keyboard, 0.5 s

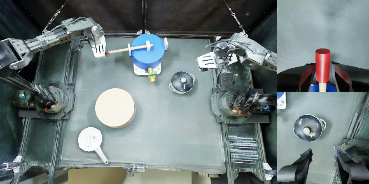R 295 704 325, -3 100 1, 98 3 17, 41. L -173 782 443, 1 100 1, -19 -1 98, 22. Camera 924, 0 96 29, 100 0 0

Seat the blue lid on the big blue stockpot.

R> w1 L> d12 r1 w2 x21
